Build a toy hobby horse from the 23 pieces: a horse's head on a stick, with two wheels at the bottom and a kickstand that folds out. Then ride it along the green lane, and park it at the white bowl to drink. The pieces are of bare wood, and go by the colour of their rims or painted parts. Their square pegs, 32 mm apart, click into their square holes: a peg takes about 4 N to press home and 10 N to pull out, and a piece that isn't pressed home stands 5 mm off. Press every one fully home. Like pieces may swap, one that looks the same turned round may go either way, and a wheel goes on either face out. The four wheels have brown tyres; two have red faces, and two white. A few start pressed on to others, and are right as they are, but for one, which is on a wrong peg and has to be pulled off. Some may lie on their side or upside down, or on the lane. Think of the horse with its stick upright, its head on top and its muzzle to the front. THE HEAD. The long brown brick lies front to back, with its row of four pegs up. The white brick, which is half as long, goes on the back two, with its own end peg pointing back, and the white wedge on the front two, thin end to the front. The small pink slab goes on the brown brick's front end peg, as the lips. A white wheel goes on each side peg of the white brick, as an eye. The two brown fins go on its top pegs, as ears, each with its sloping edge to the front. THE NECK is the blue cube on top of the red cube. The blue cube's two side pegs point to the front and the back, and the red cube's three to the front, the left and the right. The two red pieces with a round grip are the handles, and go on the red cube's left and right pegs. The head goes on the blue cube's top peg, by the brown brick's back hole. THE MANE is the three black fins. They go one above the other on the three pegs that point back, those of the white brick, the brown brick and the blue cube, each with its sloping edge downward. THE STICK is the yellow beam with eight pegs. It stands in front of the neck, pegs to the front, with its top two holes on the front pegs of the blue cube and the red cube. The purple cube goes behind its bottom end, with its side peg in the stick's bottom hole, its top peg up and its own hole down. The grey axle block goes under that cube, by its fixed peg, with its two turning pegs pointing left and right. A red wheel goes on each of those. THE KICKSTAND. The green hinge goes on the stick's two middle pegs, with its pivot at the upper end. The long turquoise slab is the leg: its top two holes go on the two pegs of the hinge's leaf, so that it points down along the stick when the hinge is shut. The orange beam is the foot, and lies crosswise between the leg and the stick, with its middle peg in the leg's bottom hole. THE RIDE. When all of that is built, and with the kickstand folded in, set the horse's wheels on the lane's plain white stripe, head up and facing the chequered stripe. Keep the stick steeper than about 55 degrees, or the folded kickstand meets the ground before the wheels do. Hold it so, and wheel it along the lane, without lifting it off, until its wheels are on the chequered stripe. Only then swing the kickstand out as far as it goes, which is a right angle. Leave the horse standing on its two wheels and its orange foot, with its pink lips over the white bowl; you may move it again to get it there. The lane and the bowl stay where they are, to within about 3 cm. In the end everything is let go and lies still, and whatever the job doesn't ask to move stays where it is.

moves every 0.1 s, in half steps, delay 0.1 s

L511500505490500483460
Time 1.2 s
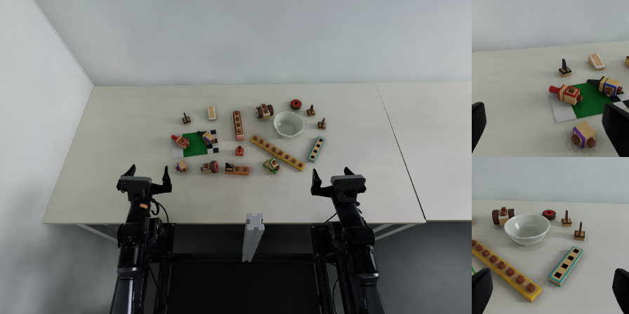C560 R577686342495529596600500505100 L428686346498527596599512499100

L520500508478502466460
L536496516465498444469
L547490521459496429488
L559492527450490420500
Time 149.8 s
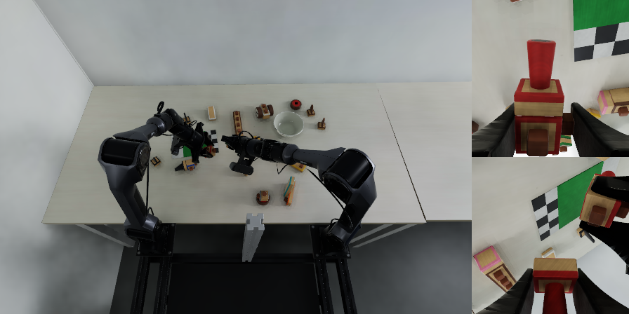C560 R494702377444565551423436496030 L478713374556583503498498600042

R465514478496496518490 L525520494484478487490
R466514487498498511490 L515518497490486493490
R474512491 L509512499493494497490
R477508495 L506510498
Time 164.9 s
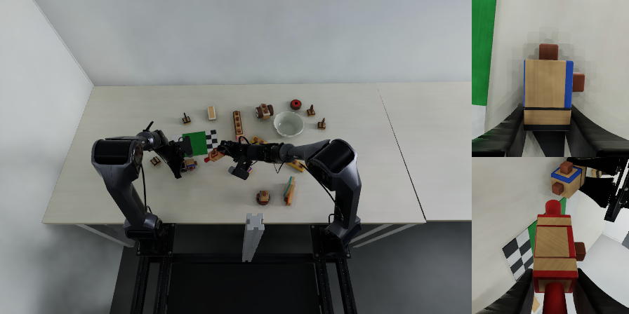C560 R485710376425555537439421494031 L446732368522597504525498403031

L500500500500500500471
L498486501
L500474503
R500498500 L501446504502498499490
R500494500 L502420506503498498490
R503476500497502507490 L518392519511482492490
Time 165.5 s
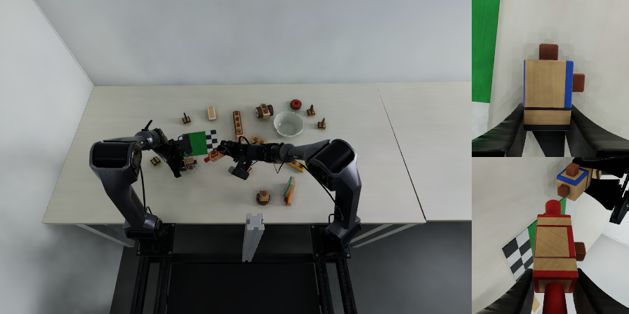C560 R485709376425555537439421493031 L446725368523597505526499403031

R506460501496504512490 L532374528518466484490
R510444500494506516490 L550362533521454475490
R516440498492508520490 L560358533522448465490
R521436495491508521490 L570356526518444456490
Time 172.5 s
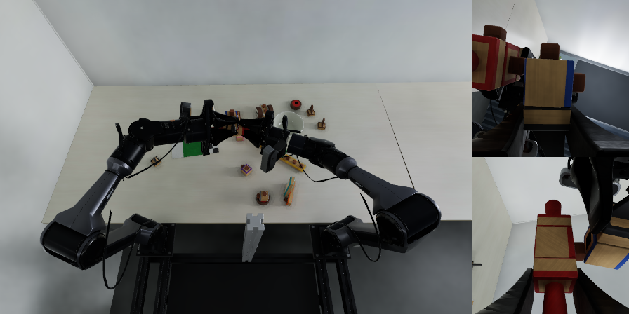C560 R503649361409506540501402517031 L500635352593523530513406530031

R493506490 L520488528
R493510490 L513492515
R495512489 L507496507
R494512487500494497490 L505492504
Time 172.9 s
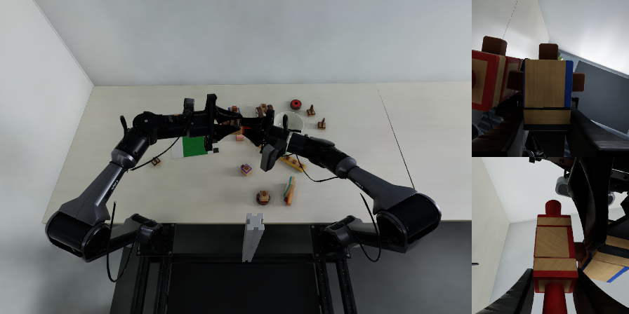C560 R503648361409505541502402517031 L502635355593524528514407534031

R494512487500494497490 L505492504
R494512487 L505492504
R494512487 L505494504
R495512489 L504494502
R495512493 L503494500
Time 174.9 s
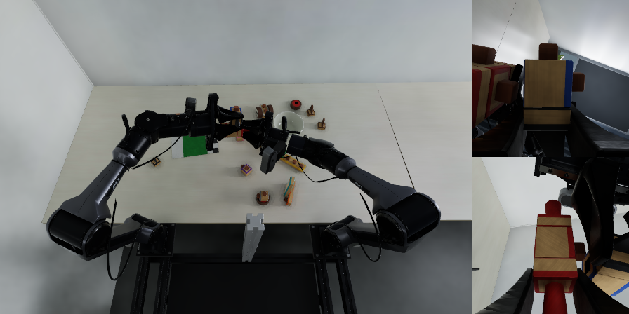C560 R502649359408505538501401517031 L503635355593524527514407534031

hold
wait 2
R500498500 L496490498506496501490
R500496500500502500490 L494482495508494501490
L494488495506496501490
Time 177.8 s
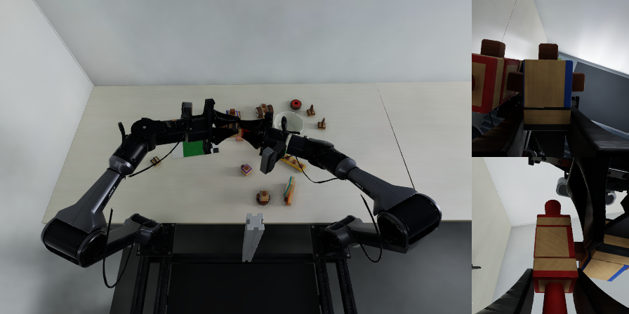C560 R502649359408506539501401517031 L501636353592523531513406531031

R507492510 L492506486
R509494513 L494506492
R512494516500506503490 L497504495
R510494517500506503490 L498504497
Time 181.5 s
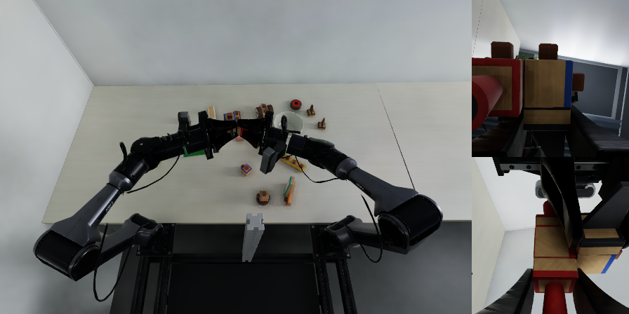C560 R501646358407502537503401515031 L500636350593505536500401514031

R500526503495502493490 L498508504
R501522504497502495490 L498506504
R501520504 L500504503
R500516503 L500502503
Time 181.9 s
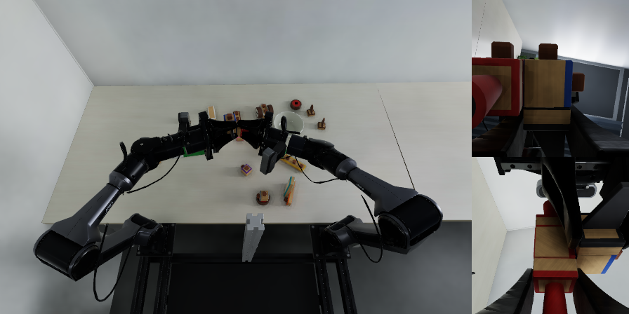C560 R501647358407503537503401516031 L499637350593506536500401515031

R501514504
R501512502
R501508502
R501506502
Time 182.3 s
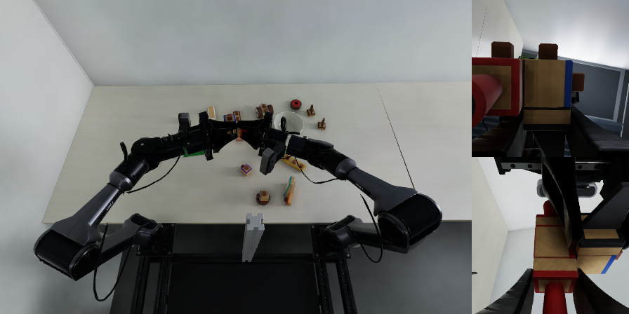C560 R501648358407504537503401516031 L499637350593507536501401516031

R500506500
R500506500500500497521
R500506500500500497521
R500506500500498497516
R491498487503492500500 L502496496
R490496483503492500500 L504496495
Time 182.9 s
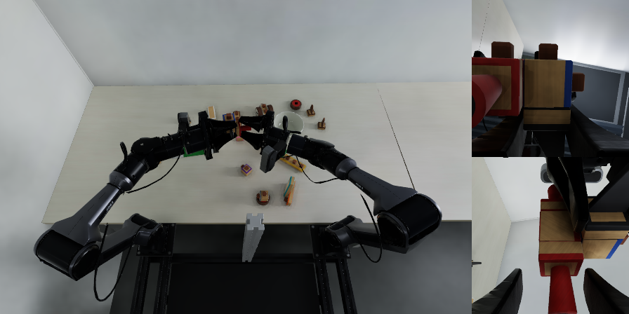C560 R503649361409506541502402518050 L499638351592507538501401516031

R490494483503492500500 L504496495
R492496486503494500500 L502496496
R507492485502496503500 L500496497
R521488485 L500496497
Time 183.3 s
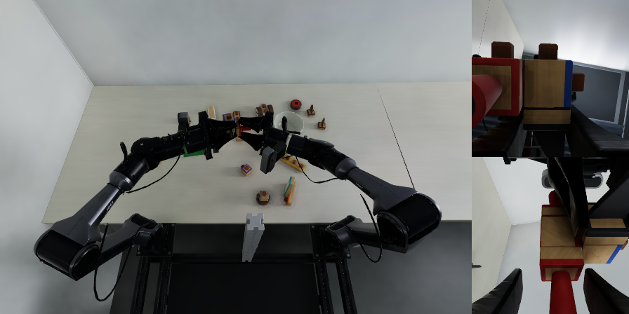C560 R502649359408505539502402517050 L499638351592507538501401515031

R549488480500502503500 L502496496
R572490481 L502498499
R589492525495524503500 L502498499
R594494570491540504500
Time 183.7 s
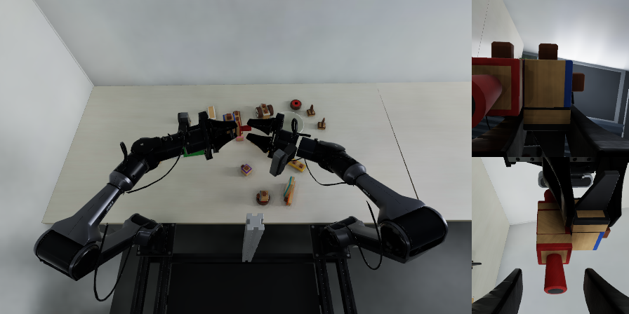C560 R512648358409504542504402518050 L499638350593507537501401515031

R607494606483556510500
R617496623476566517500
R630492624469572529500
R639492620467572536500
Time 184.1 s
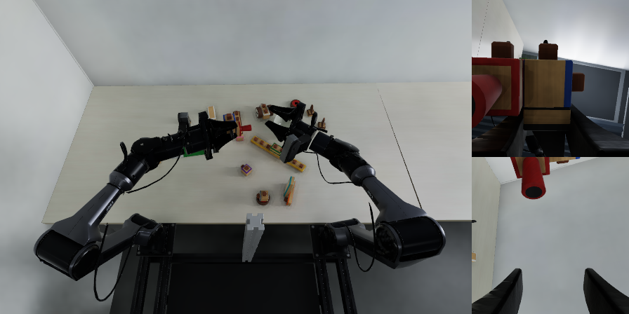C560 R529648375427505568518405526050 L499638350593507537501401515031

R648496608464572545500
R654500599461572552500
R653510580460570561500
R652516566460568565500
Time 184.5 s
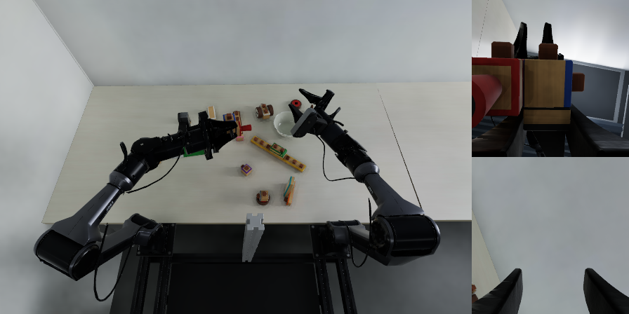C560 R553649390457507590553421531050 L499637350593506537501401515031

R642528549462564571500
R633538535463560573500
R614550519466556576500
R601558507465554579500
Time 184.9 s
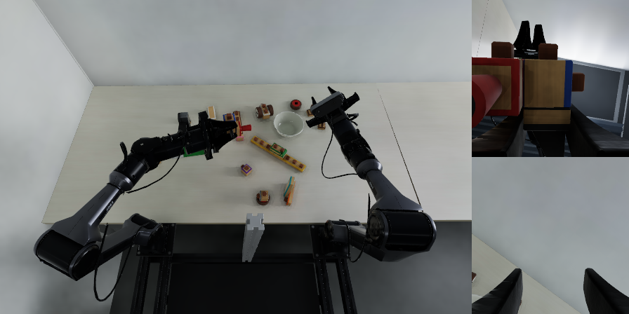C560 R574656396486517598587456520050 L499637350593506537501401515031

R583566495467552582500
R570576487466550583500
R551586479467548585500
R536592472467546585500
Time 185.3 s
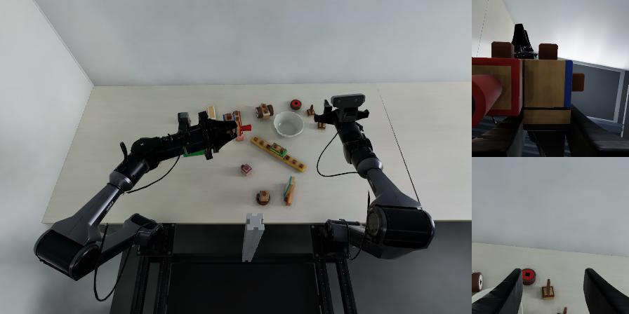C560 R584666395502531595600502497050 L499637350593506537501401515031

R519598464467544585500
R505598459468544586500
R495598455467546585500
R490600451466546583500
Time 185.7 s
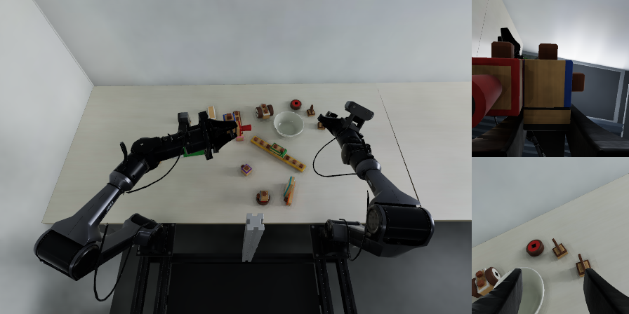C560 R587679390507548588587540471050 L499637350593506537501401515031

R485600447464548580500
R482600447461550579500
R478598445458552576500
R477596443456554573500
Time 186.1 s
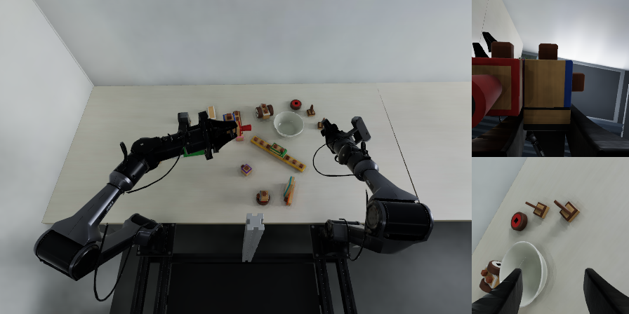C560 R584696381503568573544565437050 L499637350593506537501401515031

R472592444455556571500
R468586444454554570500
R462576446452554571500
R455568451452554571500
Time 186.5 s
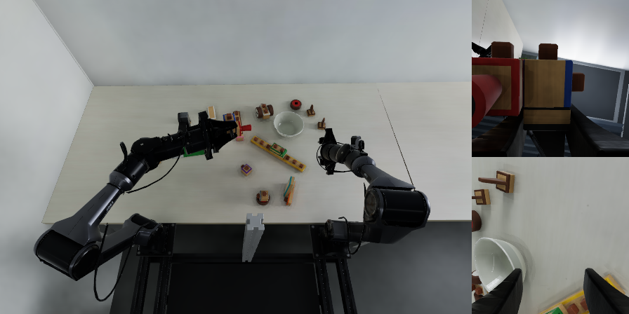C560 R580710372494584554496553416050 L499637350593506537501401515031

R449554460454554570500
R446540472455552568500
R448526483464546563500
R451516490469540556500
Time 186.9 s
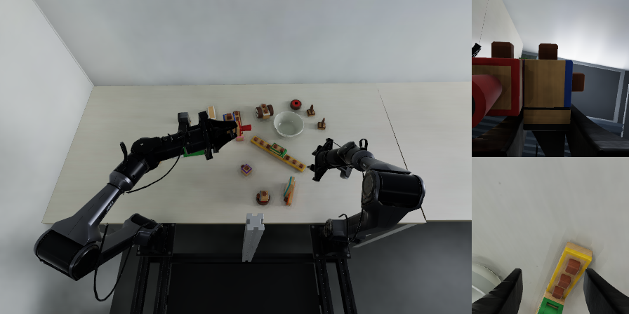C560 R573718367478590537458526413050 L499637350593506537501401515031

R460506496476530546500
R466500500482522537500
R477496502489512523500
R487494502495506513500
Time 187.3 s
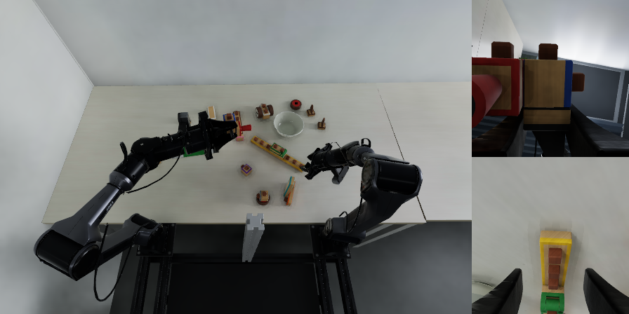C560 R568720366464588531440504420050 L499637350593506537501401515031

R492494503497502507500
R494494502499500506500
R494494502499500506500
R493494500
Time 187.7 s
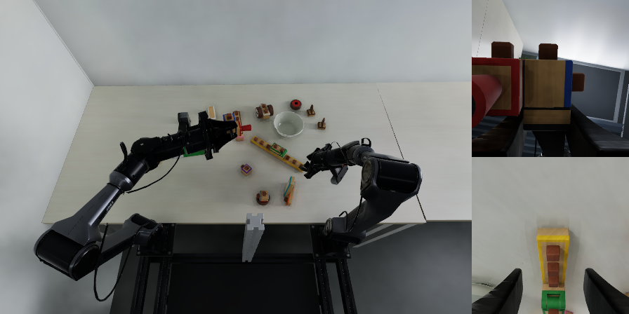C560 R568720366463588531438502421050 L499637350593506537501401515031

R494496502
R496498501
hold
hold
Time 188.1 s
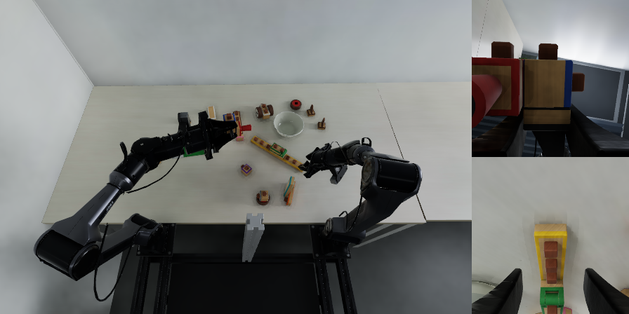C560 R567719366461587531438500421050 L499637350593506537501401515031

hold
R493514507500496500500
R486528515501492502500
R480540517500492500500
R478546518502494499500
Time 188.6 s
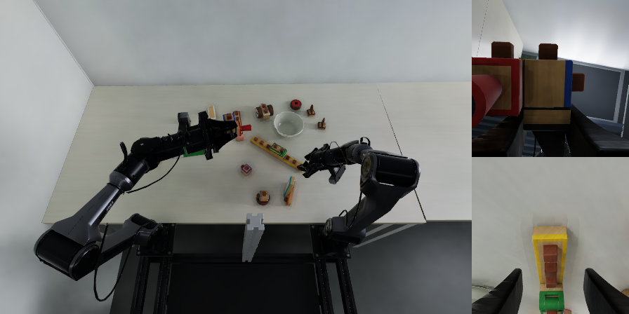C560 R565723367459586529440497420050 L499637350593506537501401515031

R481542518
R484538519504498495500
R489528515504498495500
R493520510504498495500
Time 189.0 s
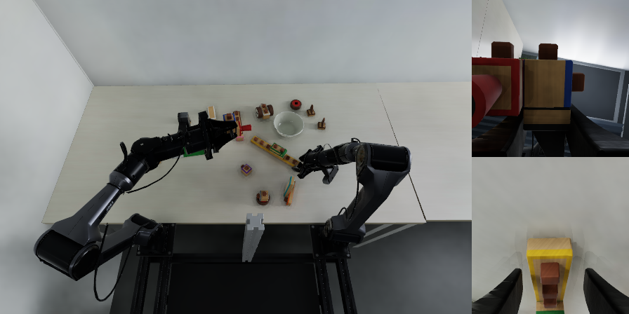C560 R562730370458586528440498420050 L499637350593506537501401515031

R496512505
R500506503
R501504502
hold
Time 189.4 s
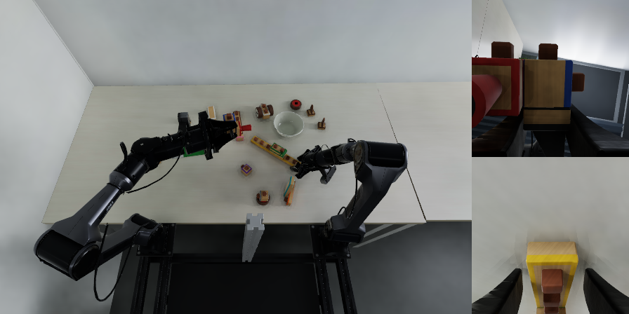C560 R561731370459586529440498420050 L499637350593506537501401515031

hold
R500502500500498497460
R500502500500498497460
R500502500502498499465
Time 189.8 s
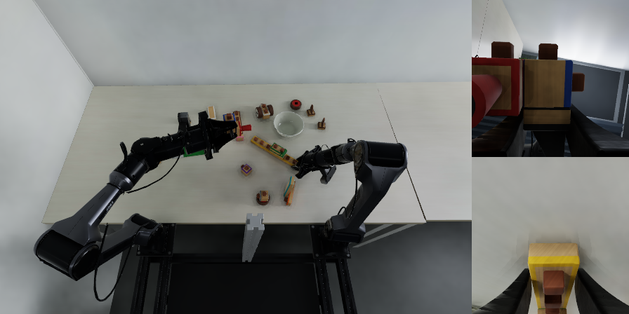C560 R561731371459587529440499420031 L499637350593506537501401515031

R500502500502498499470
R500502500502498499470
R500502497499500498470
R502488499498502501490
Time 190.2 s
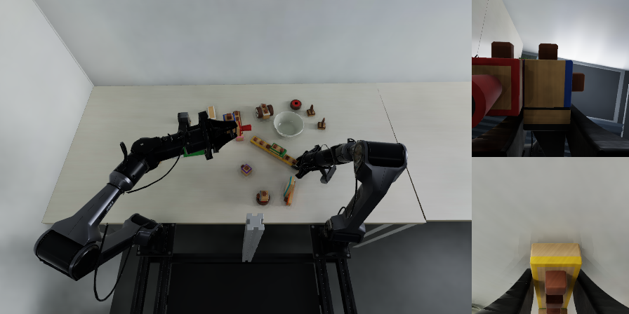C560 R561731371459586530441500419031 L499637350593506537501401515031

R502474499498504504490
R503444500501502502490 L502504499
R502416503504500502490 L502508496502502503490
R519392516525488487490 L506534488508506511490
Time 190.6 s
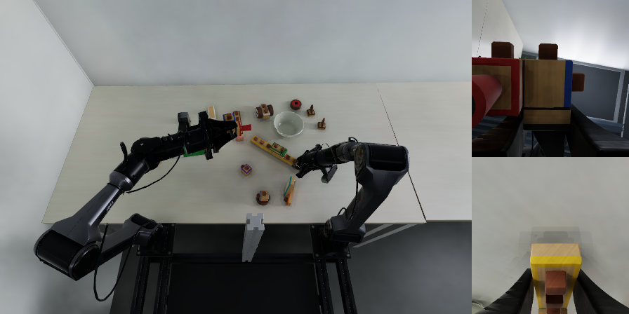C560 R562727371460587529441500419031 L499637350593506537501401515031

R537382525542476473490 L506560481512510521490
R550378529555466456490 L508582473518514529490
R556376531562462446490 L508592467519516533490
R559374532565462439490 L508588463520520532490
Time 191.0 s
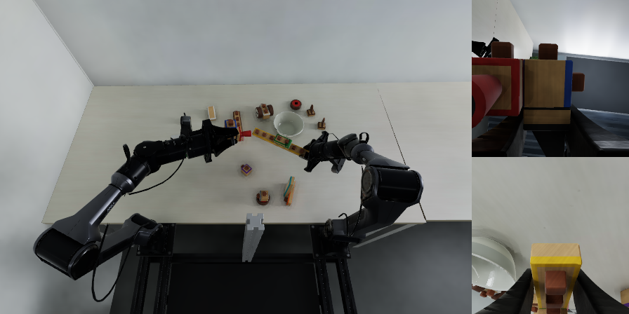C560 R567707374469584546459532414031 L500646347593514533513401505031

R561372530566462434490 L507584461520520532490
R555372525562464432490 L505576462521522529490
R551372520559464428490 L504570460522524528490
R546374519556464423490 L504560460521524527490
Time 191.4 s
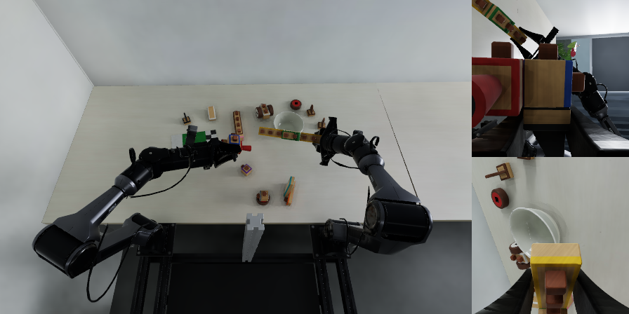C560 R575688378485572568497568427031 L501657342593525526528405491031

R542372517554466420490 L505554459520524525490
R534372520551466417490 L507544461519524521490
R528372519550466415490 L506536464518524519490
R519374521546468413490 L505528469520524518490
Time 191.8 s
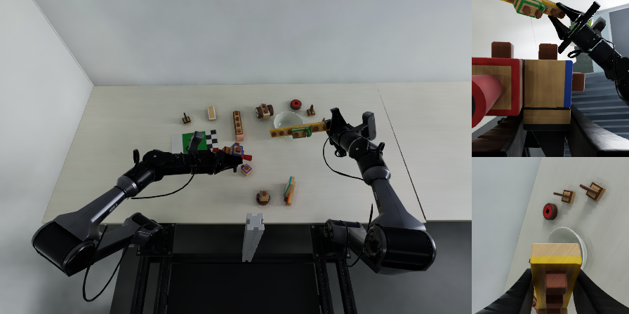C560 R580674380495558581538576447031 L502663338593532520536410477031

R512376521545468412490 L506522471519524516490
R506380518542470411490 L505516477520522515490
R502382516541470409490 L503512480520520515490
R495388513540472408490 L499516488523518515490
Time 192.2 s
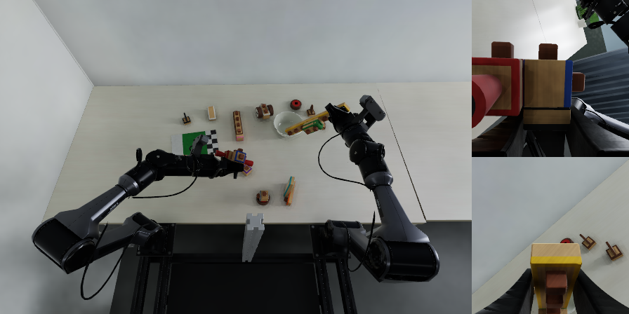C560 R581659384501542591578556473031 L503665334592538513540416463031

R490392510540472408490 L494520495524516517490
R483400504539474406490 L486528500527516520490
R477406499539474406490 L481534504528516522490
R472418495538476405490 L474542511529514524490
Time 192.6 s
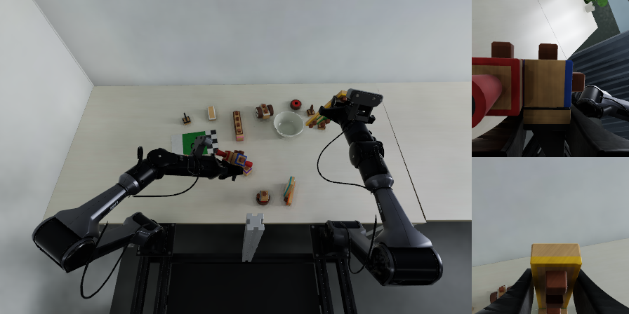C560 R579646386500524597600506498031 L501668334589545511543428446031

R467428492535476404490 L466546517530514525490
R461446486532478404490 L457552523531512527490
R457460481532478404490 L452560522531512530490
R446474479530474405490 L448564520532516531490
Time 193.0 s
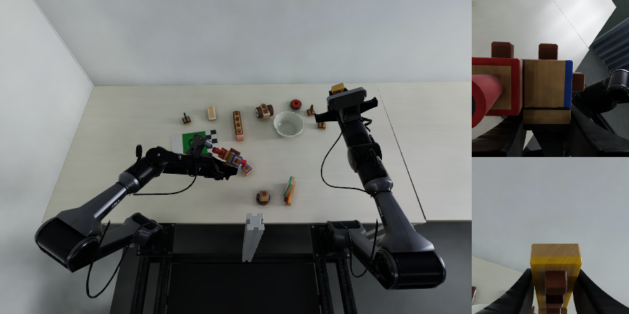C560 R575640386494512599591460510031 L497673338584552515547443433031

R436486479530472408490 L446566517532518531490
R414502475530464410490 L451558510532522531490
R397516473530458410490 L456552504531526530490
R377530462529450416490 L466542500532530528490
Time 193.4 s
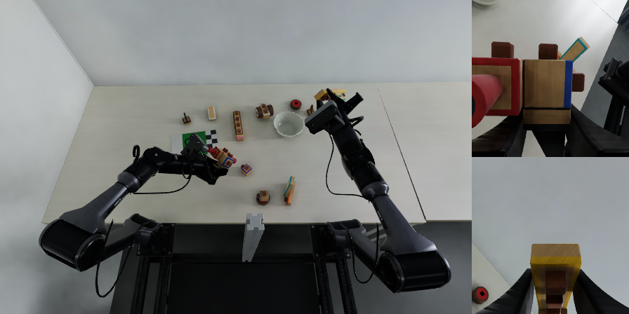C560 R561643383477506597551416517031 L488682342576562519546468417031

R367540455528444421490 L473536497531532527490
R362552444526440430490 L481528494530534525490
R362558434525438435490 L487524489528536522490
R367562423525438445490 L493516490527536520490
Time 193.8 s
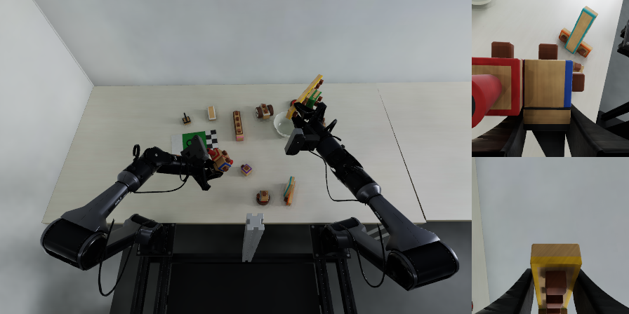C560 R539652374449511585505401516031 L485686342571568518533491406031

R373562414524438451490 L497510490527536518490
R382564402523438457490 L502504489526534516490
R390564394524436461490 L506502488525536514490
R405560391521438468490 L509498489524534513490
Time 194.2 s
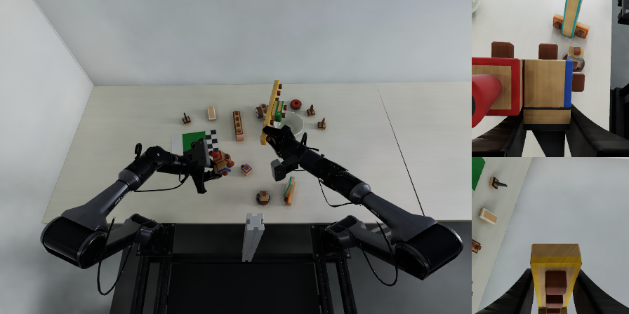C560 R519665359426521564474403502031 L486686341569571516514508401031

R418556391519442472490 L514496488523532511490
R447534422514460482490 L522492489514520510490
R470516455511476492490 L529490489507512507490
R489500481506490498490 L525490494
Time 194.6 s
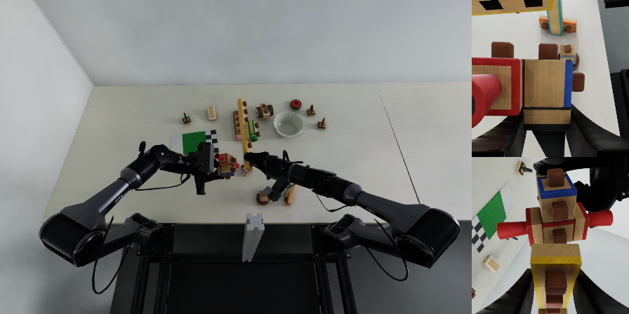C560 R508673346415527545463408487031 L489684339568572513499519402031

R496494491504496502490 L520492501
R498494494 L510498503
R499494496 L502502503
R499492498 L500506503
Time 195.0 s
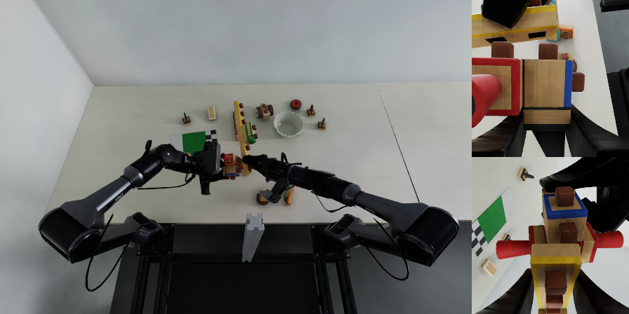C560 R508674345415528544462409485031 L492682338568573512497519402031

R499490498 L497506502
R499492498 L497506502
R499492498 L497506502
R500494500 L497504502
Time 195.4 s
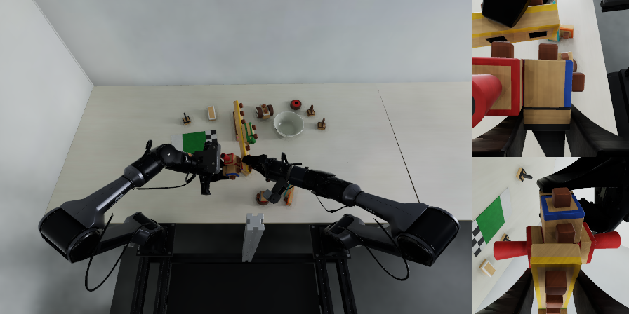C560 R508673345414527544463408485031 L492682338567573513497519402031

L498504501
hold
hold
hold
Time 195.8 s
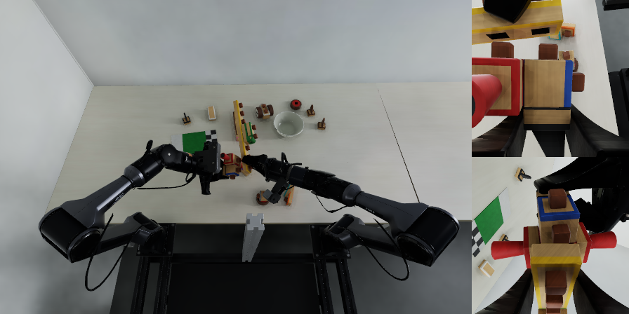C560 R507673345414526544464408484031 L492683339567573513498519402031

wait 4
L504504499499498496490
R500502500 L507508500498496494490
L511504502499496496490
L514498502
L513494501
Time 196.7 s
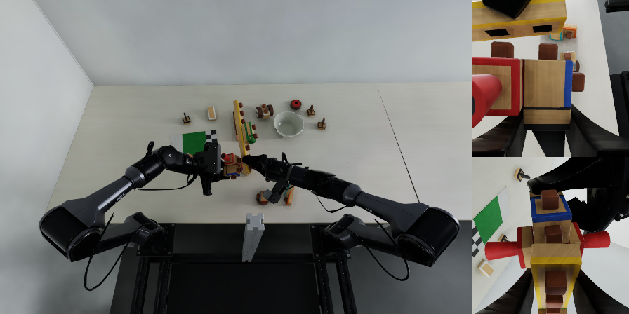C560 R507672344414526543464408484031 L493684339567573514500519402031

R500504500 L510492500
L508490504
R499504498 L509492509502500496490
R499502498 L508494514
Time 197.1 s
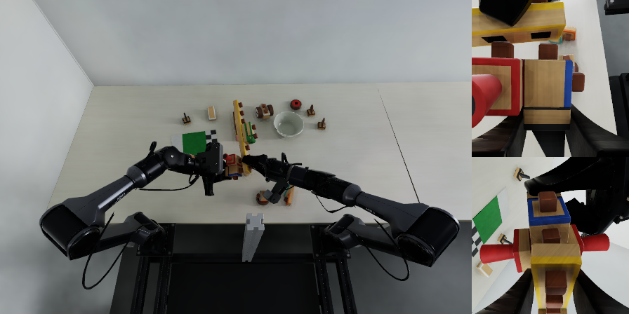C560 R507672344414526544464408484031 L494684339568572514500518402031

R499500498500498500490 L507496517
R499498498 L507496520
R498494497 L508494521502496496490
R496494498 L508490519504496495490
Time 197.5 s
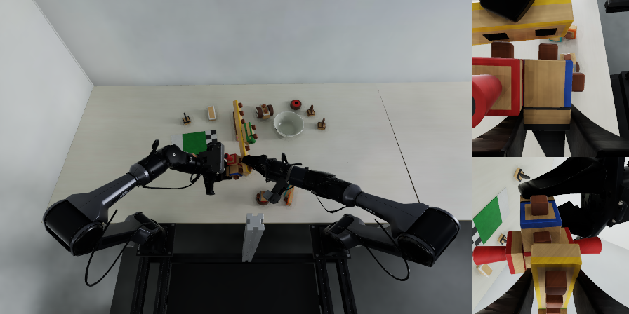C560 R507673344414526543464408483031 L495686340567573513500517402031

R497494500 L506486515504496495490
R498494501 L505486511
R498494501 L505486511
R497494500 L505486511
R497494500 L505486511
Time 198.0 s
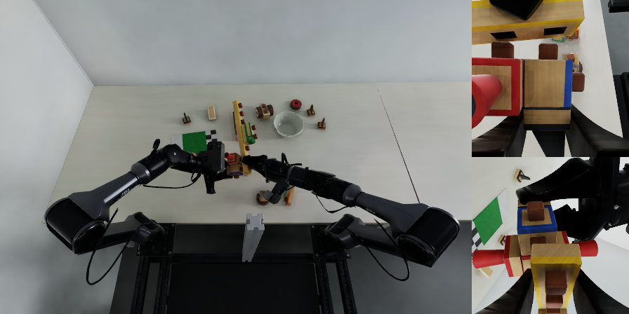C560 R507672344414526543464408484031 L495686341567573513500518402031

R498496501 L505486511
L504488509
L502492506
R498500497 L501494504
